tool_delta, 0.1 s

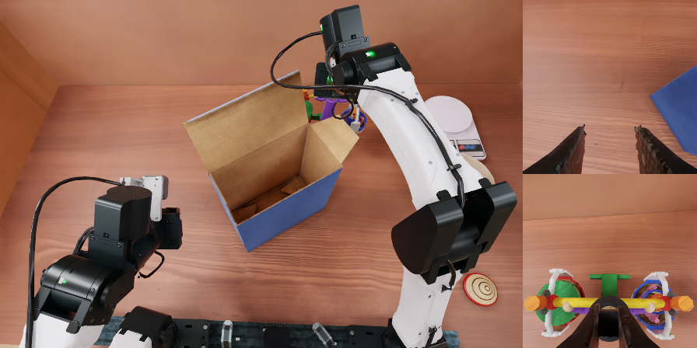R 148 497 471, 9 77 63, 99 -2 -13, 14. L -212 543 184, 1 77 64, 100 0 -2, 35. Camera 752, -4 90 44, 100 4 0

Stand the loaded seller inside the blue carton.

R515500480501506501486 L500500500500500500501
